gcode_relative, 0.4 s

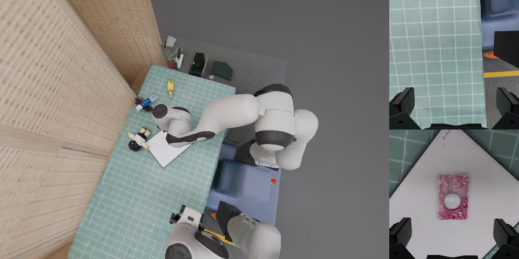R 599 -140 130, 0 0 -100, -98 -18 0, 85. L 322 247 296, -3 -1 -100, -100 2 3, 85. Camera 368 44 1076, 10 -25 -96, -93 -36 0

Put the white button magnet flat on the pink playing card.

M2
